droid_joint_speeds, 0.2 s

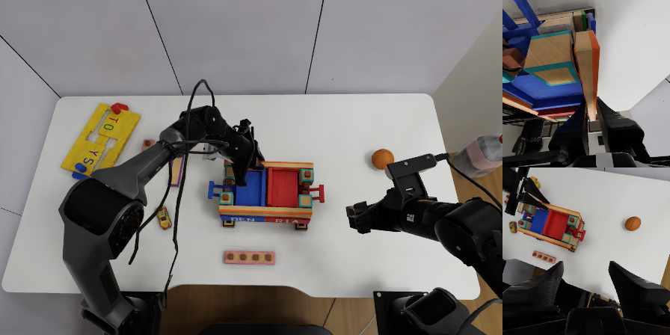R joints 28 52 -46 1 60 15, 192 -203 239, 39 25 -89, 26 -95 -15, 82. L joints -28 115 -83 -34 53 -95, 342 17 123, -2 -50 -86, 100 -6 1, 15. Camera 12 8 854, 40 3 -92, 0 -100 -4

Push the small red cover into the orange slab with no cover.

[0.00, 0.00, 0.00, 0.00, 0.00, 0.00, 0.19, -0.01, -0.05, -0.07, 0.04, 0.10, -0.09, 1.00]
